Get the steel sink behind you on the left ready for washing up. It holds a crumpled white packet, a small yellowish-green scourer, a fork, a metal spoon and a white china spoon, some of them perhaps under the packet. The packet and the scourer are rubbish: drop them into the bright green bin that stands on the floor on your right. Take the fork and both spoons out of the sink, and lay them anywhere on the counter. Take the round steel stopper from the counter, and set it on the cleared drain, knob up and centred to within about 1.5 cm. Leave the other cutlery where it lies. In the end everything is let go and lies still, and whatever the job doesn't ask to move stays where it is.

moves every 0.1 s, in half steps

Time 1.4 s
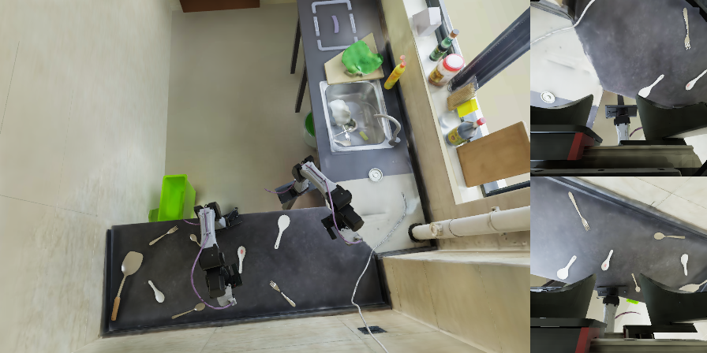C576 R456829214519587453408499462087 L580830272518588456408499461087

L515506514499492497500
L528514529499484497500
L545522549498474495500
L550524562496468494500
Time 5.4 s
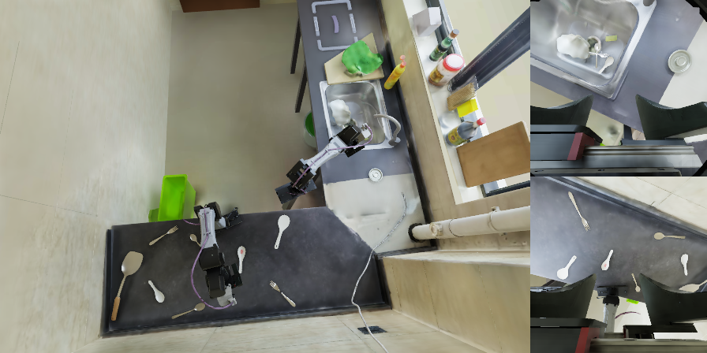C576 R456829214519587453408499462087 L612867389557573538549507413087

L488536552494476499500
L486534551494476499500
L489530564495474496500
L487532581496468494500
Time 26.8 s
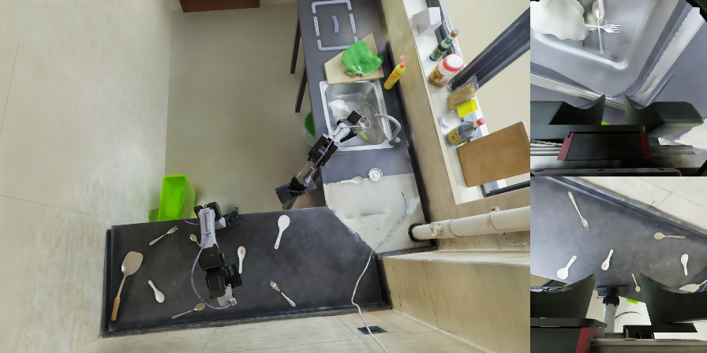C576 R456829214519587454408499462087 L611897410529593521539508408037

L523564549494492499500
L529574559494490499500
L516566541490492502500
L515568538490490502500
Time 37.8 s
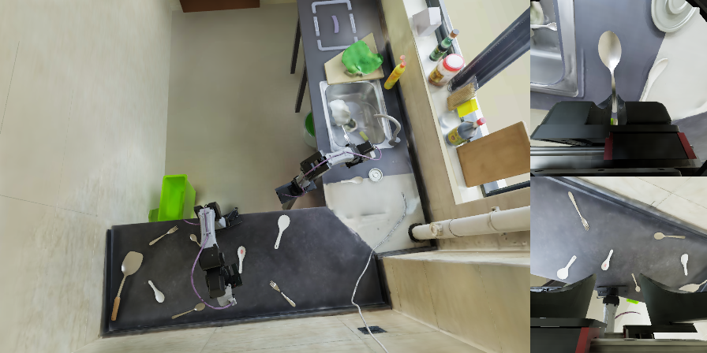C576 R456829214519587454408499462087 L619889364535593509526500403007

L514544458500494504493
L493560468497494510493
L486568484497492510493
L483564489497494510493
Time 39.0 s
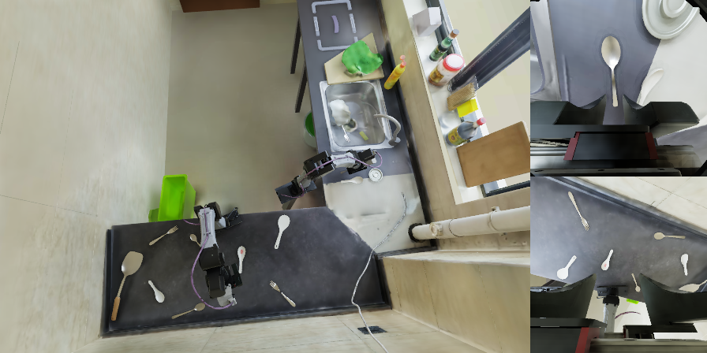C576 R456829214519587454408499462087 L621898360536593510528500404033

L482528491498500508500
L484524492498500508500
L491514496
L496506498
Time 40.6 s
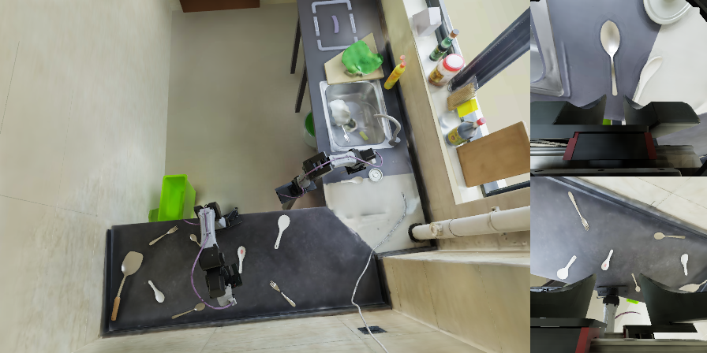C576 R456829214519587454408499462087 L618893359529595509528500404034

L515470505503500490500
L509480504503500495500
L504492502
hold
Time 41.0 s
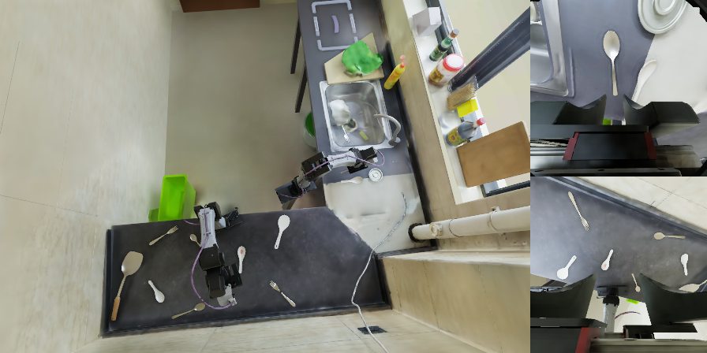C576 R456829214519587454408499462087 L619890359532594510528500404034

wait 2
L498490508503494499500
L498480517506488496500
L498480532512476493500
L495484547518466491500
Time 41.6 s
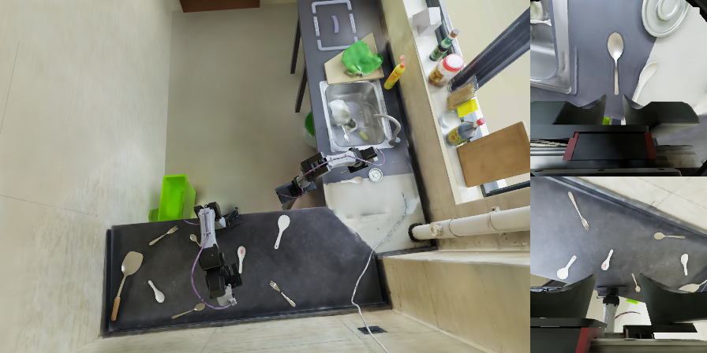C576 R456829214519587454408499462087 L620888361534593515533503406034

L491498556522458491500
L481512562523454494500
L467526564523450498500
L460534563522448500500
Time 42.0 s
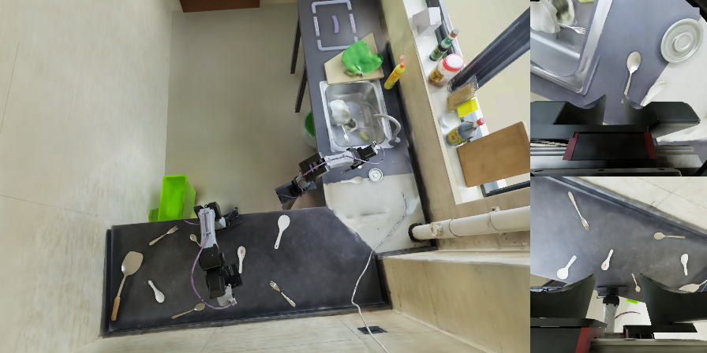C576 R456829214519587454408499462087 L621887369536587533552510415034

L459530567522448500500
L457526570522446500500
L456522576521446499500
L455522578520446501500
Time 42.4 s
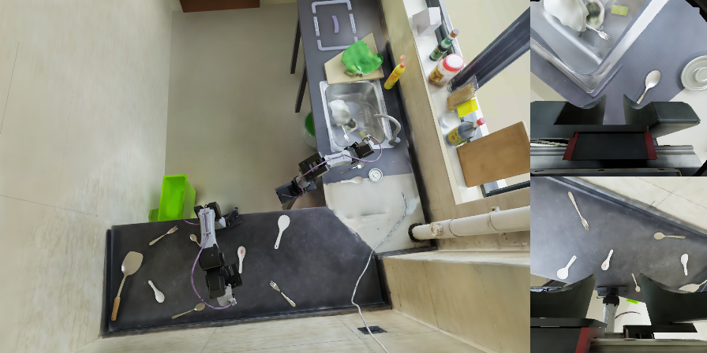C576 R456829214519587454408499462087 L618886379531581551572515432034

L453520584515444501500
L453518588513444500500
L462512595512446497500
L476502600512448493500
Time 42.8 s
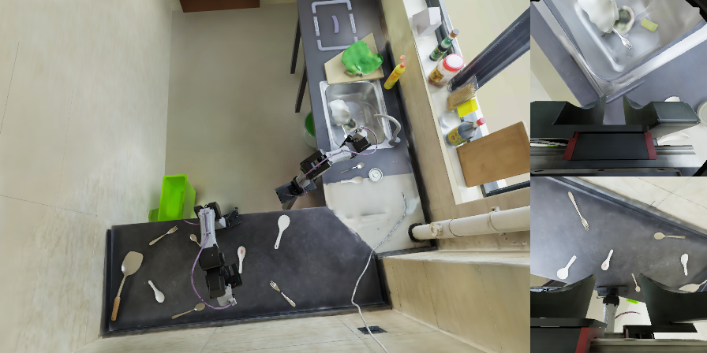C576 R456829214519587454408499462087 L613887392517577562587517454034

L485502573510462494500
L488518570512462495500
L494532575513458495500
L496550585514452494500
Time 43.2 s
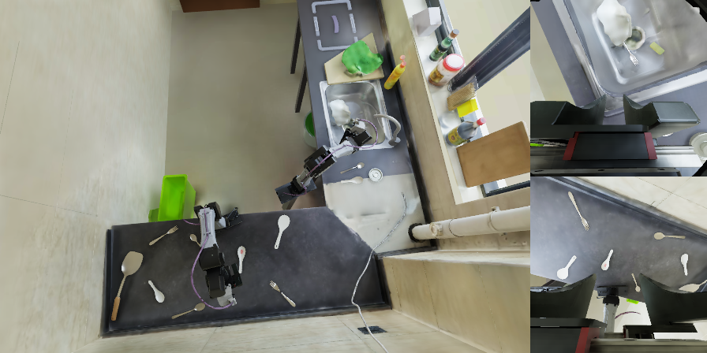C576 R456829214519587454408499462087 L614888404509572569595514472034

L495560584516450494500
L490548562512462497500
L493550559512462497500
L498554564515460496500
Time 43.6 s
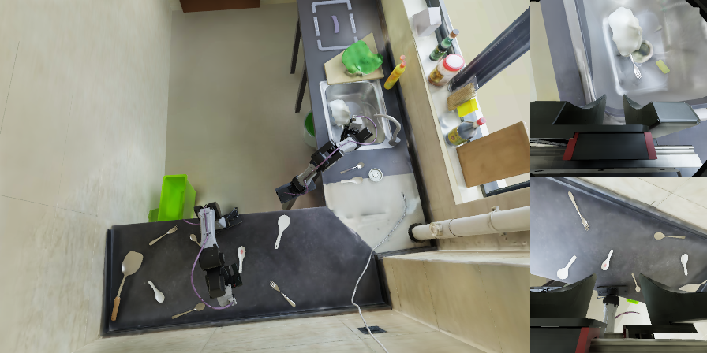C576 R456829214519587454408499462087 L616895413499567574599511491034

L500556560514464498500
L494566557512464499500
L499566562512464497500
L502568568513462495500
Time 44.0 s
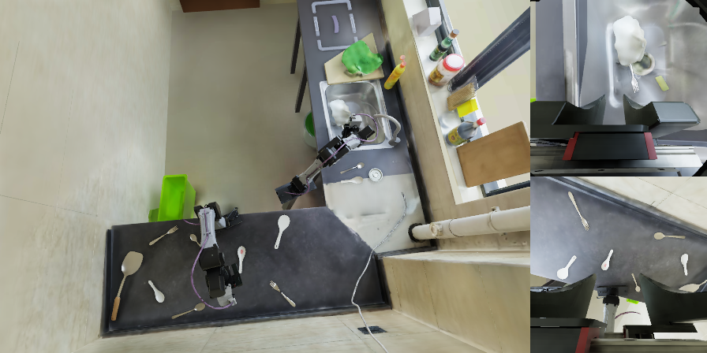C576 R456829214519587454408499462087 L620903422489563577599508507034

L502574568508466497500
L505576567504470497500
L506576565502474496500
L497560543501480498500
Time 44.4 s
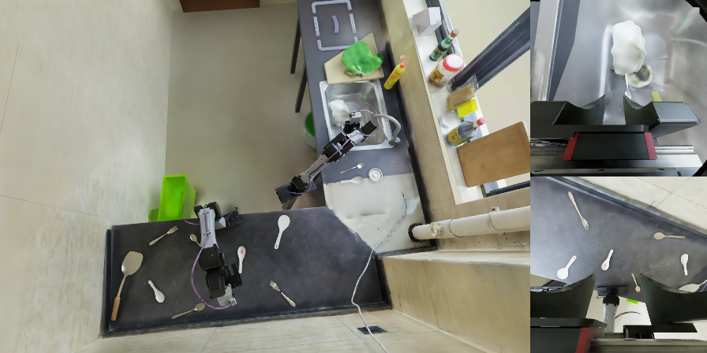C576 R456829214519587454408499462087 L625912432483562577598503519034

L501562538492488498500
L511568541486494497500
L524578552480498495500
L509574531481498497500
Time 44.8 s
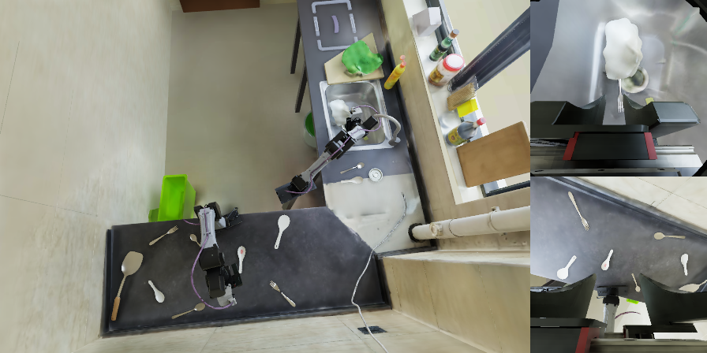C576 R456829214519587454408499462087 L629918439483566573597501522034

L507578521481502497500
L507576517481502497500
L509576518481504497500
L500576513480504499500
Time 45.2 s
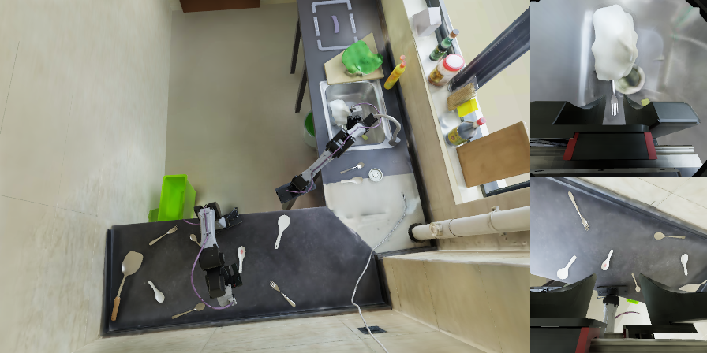C576 R456829214519587454408499462087 L634924442486571569598499521034

L494566508484502501500
L489560504488502503500
L488558503491502505500
L484560501490502506500
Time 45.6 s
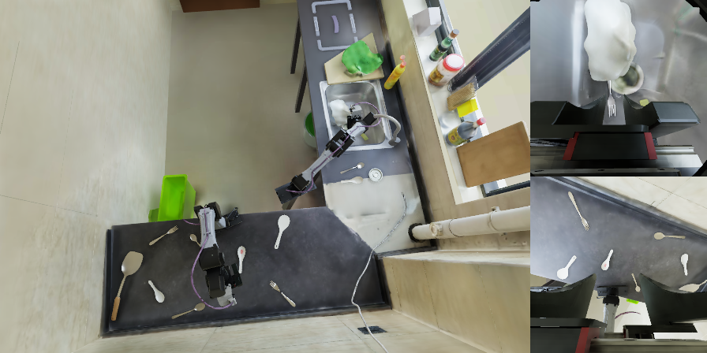C576 R456829214519587454408499462087 L635928444489574566598497520034

L482562500492500507500
L479560501492500507500
L478558500492500507500
L479556501492500507500
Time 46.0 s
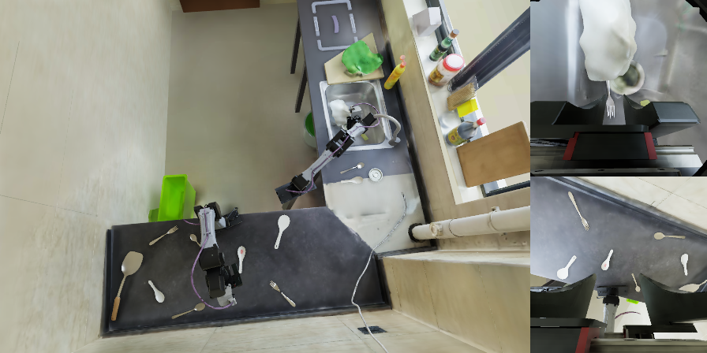C576 R456829214519587454408499462087 L636931444489575566598497519034

L479550501493500505500
L478546500493500505500
L476542499494500508500
L474542498494500508500
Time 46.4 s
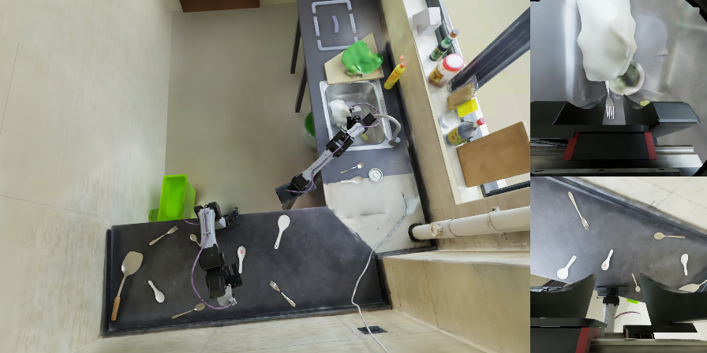C576 R456829214519587454408499462087 L636932444489575565598497519034

L476540499494500508500
L474542498494500508500
L479536498495500506500
L486522497
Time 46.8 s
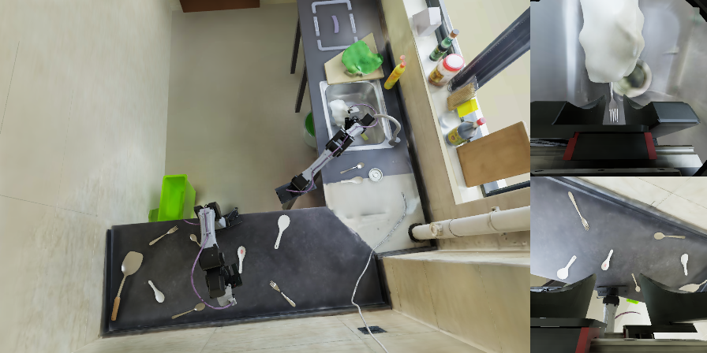C576 R456829214519587454408499462087 L634936444487576563598500520034

L495510497
L499504497
L497504496
L497504496
L497504496
L497504496
L497504496
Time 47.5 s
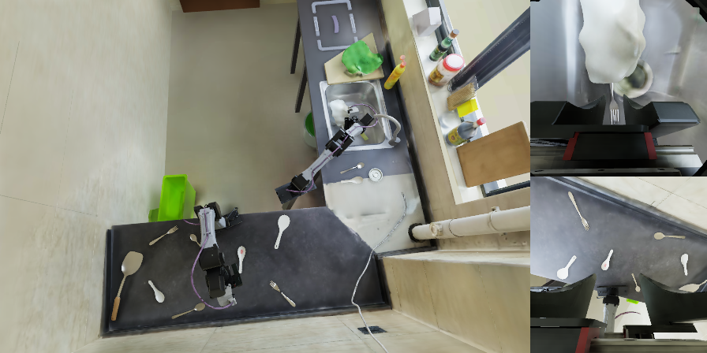C576 R456829214519587454408499462087 L633937444487576563598500519034

L499504497
hold
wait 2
L493520496
L486538493
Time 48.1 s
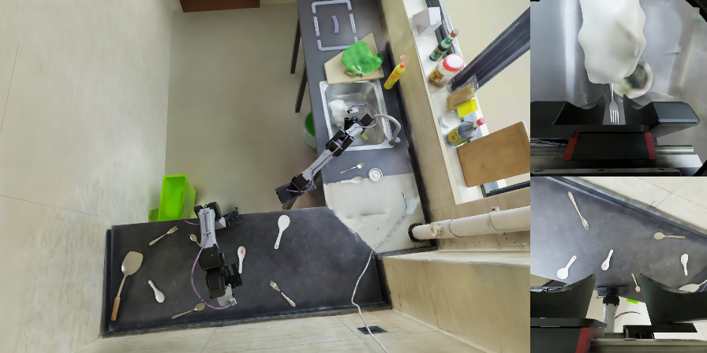C576 R456829214519587454408499462087 L633938444488576564598500519034

L483552489
L486552493
L492540498
L494528499
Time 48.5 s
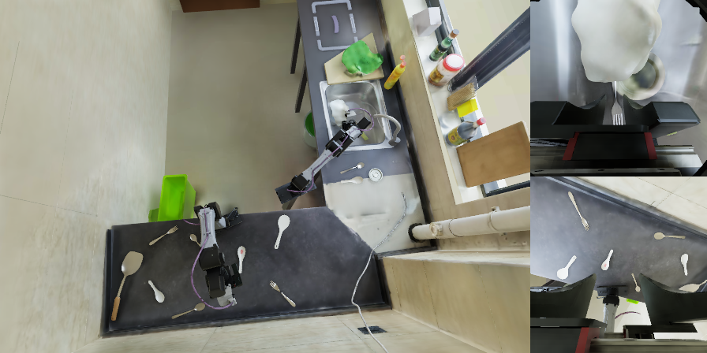C576 R456829214519587454408499462087 L631946442487577563598501519034

L496516503
L501510507
L501506507
L501502507
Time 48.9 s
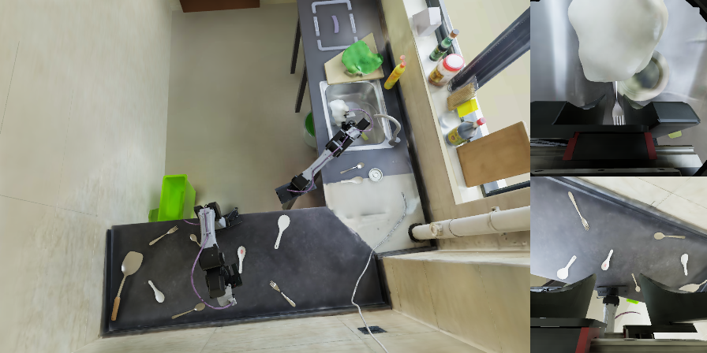C576 R456829214519587454408499462087 L631948442487577563598501519034

L501502507501500498466
L501502507501500498466
L497502505500500500485
L497502505500498500488
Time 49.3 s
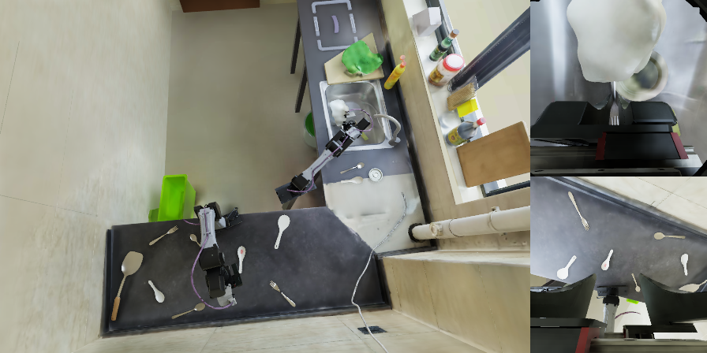C576 R456829214519587454408499462087 L632948442487577563598500519013

L498502504500500500488
L497502505500500500488
L502498492
L505496480
L510490467494500499490
L511484454486500497490
L511478445479498497490
L520470441478500491490
L533448447478500487490
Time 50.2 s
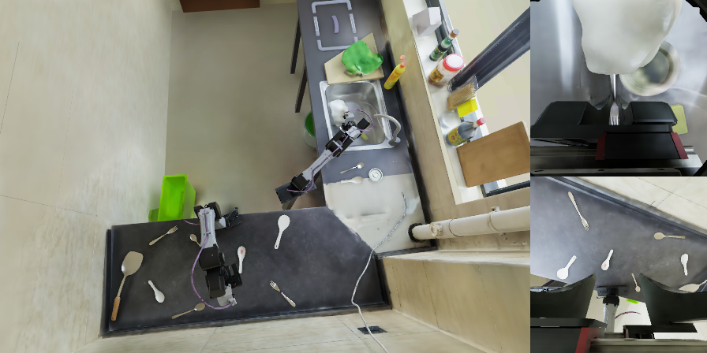C576 R456829214519587454408499462087 L629948437484582555598505521013

L538428450478502485490
L545404462482502482490
L554380480490502480490
L561384499500500478490
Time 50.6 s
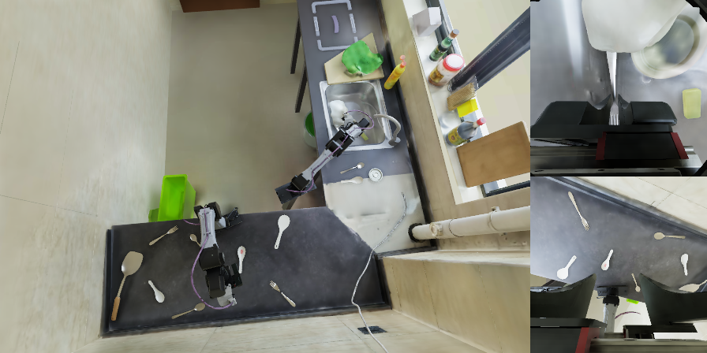C576 R456829214519587454408499462087 L626945429482590540597511519013

L561398512509500478490
L555408520514500480490
L548410519517498484490
L548412519517498484490
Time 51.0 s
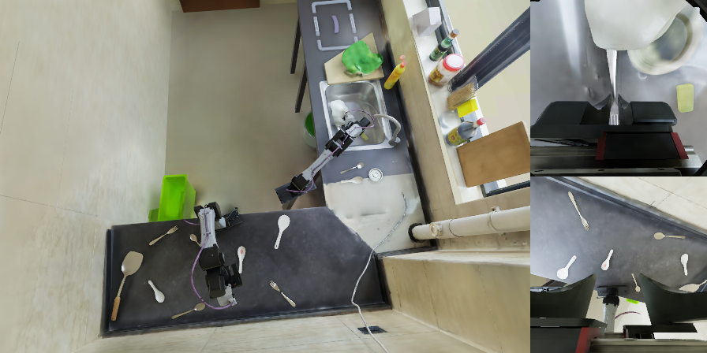C576 R456829214519587454408499462087 L628944428484591539598509519013

L548412519517500484490
L541418520516500486490
L531432519512500488490
L514464513507498495490
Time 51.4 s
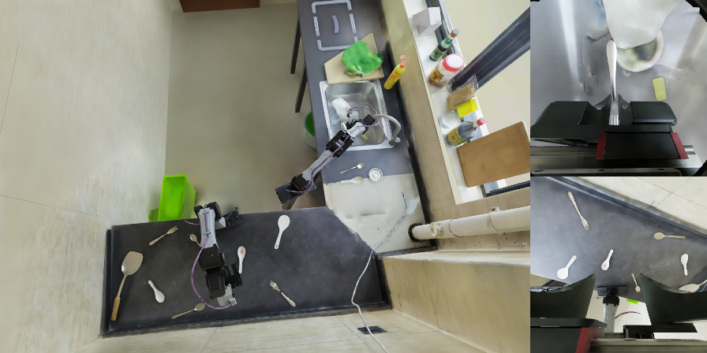C576 R456829214519587454408499462087 L634933431491589545598500519013

L499494506
L491516496
L490518493
L490518493
L490518493
L492518494
L492518494
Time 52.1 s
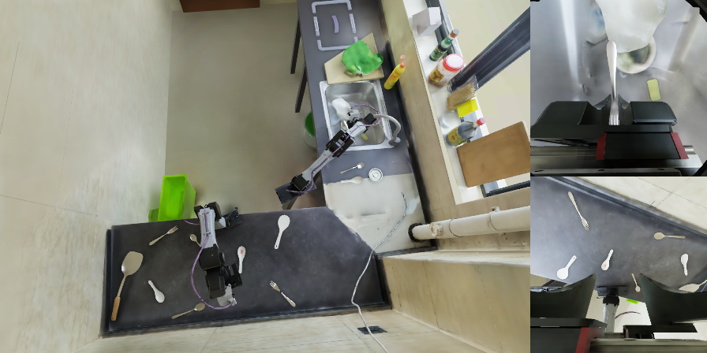C576 R456829214519587454408499462087 L635931432491588546598499520013

L492516494
L494516495
L494516495
L490498497497504496490
L487478500495506491490
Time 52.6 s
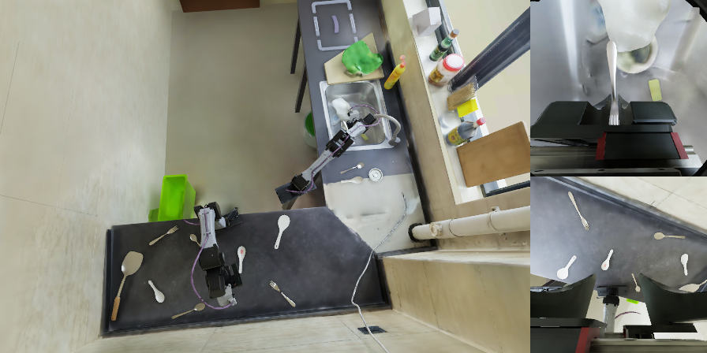C576 R456829214519587454408499462087 L634933430491589545598500520013

L479458501493512479490
L486420515493518463490
L486392529496522454490
L486388529494526448490
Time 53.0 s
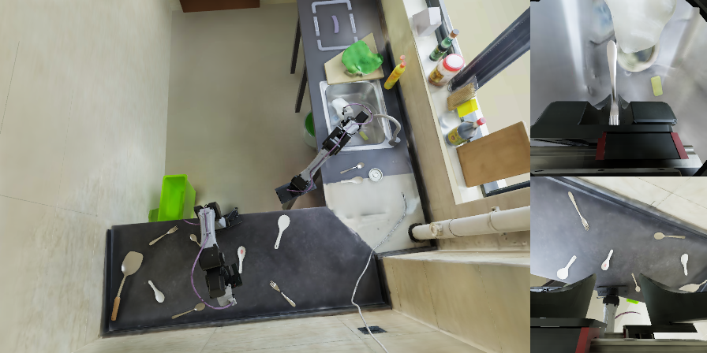C576 R456829214519587454408499462087 L629929432506590542598486516013

L485406513492530447490
L484422501490532448490
L486426493490534448490
L488418492493534446490
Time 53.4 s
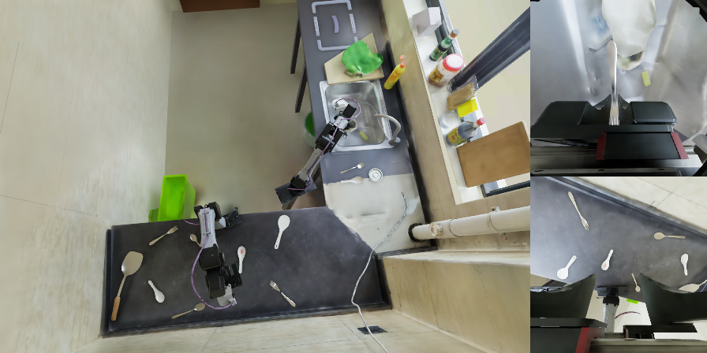C576 R456829214519587454408499462087 L623922435530588537593465509013

L491400487498538445490
L492386480501542447490
L501370461512548461490
L509360444520552477490
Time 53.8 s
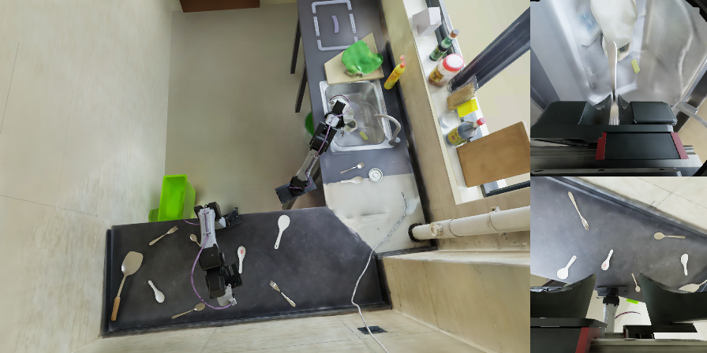C576 R456829214519587454408499462087 L618911433550582529586448497013

L515368432529550494490
L522380428537546507490
L522404417539544510490
L514424416539542512490
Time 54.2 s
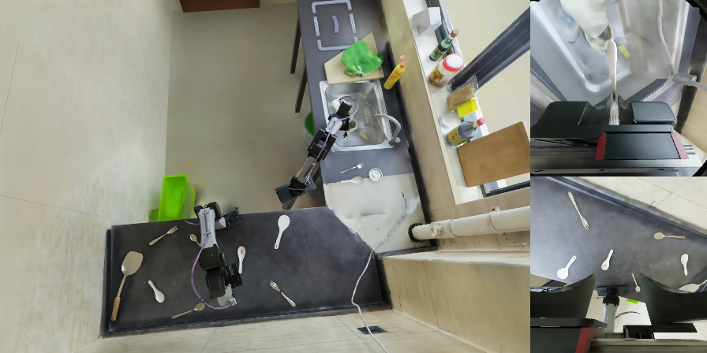C576 R456829214519587454408499462087 L621896421554579529584453472013

L502446441531530510490
L495456442530530506490
L491462431530532503490
L497464434527530500490
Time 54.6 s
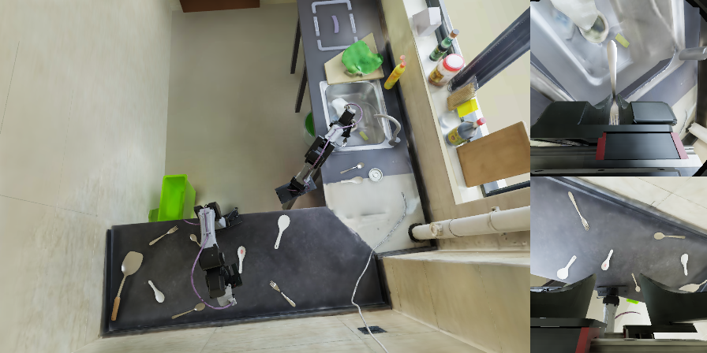C576 R456829214519587454408499462087 L620892411554579531581462455013

L502460432528534498490
L503464426530538497490
L500472436523534498490
L506474432526538502490
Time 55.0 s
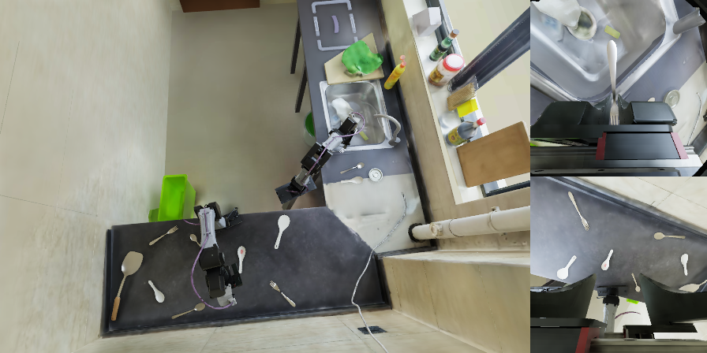C576 R456829214519587454408499462087 L620890400558576530573468439013

L508478428527542504490
L510482416530546508490
L513482419533548510490
L509490427532546511490
